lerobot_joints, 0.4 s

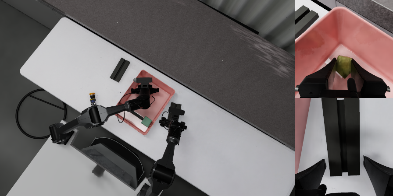R joints 13 118 -78 1 44 -5, 409 -197 14, 16 5 -99, 35 -94 1, 84. L joints -39 145 -124 40 66 -92, 507 63 46, 51 35 -79, 58 -82 1, 29. Camera 251 -132 1303, 15 11 -98, 56 -83 0
{"right_j1.pos": 12.8, "right_j2.pos": 118.5, "right_j3.pos": -77.9, "right_j4.pos": 0.5, "right_j5.pos": 44.4, "right_j6.pos": -5.2, "right_grip.pos": 84, "left_j1.pos": -39.1, "left_j2.pos": 145.3, "left_j3.pos": -123.9, "left_j4.pos": 40.2, "left_j5.pos": 66.4, "left_j6.pos": -91.9, "left_grip.pos": 29}

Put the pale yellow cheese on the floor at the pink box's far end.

{"right_j1.pos": 12.8, "right_j2.pos": 118.4, "right_j3.pos": -77.6, "right_j4.pos": 0.5, "right_j5.pos": 44.0, "right_j6.pos": -5.2, "right_grip.pos": 84, "left_j1.pos": -38.9, "left_j2.pos": 145.9, "left_j3.pos": -123.9, "left_j4.pos": 39.8, "left_j5.pos": 66.2, "left_j6.pos": -92.2, "left_grip.pos": 17}
